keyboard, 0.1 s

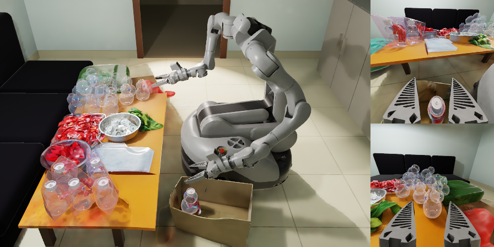R -208 1031 2018, -94 33 13, 13 0 99, 107. L 22 1171 1246, -84 51 18, 22 1 98, 104. Camera 1470, 0 56 83, 100 0 0

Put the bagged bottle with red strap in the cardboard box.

L> a16 r18 s10 q4 z2
